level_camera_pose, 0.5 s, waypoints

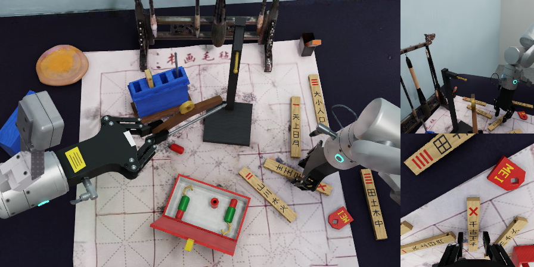R 184 780 276, -24 96 11, -44 0 -90, 30. L -57 565 260, 84 23 49, 50 1 -87, 8. Camera 808, 0 91 41, 100 0 0
R546695319476596511456500410030 L486641315584523549550501413008

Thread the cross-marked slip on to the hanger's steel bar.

R545699319477597511456500410031 L486641315584523549550501413000
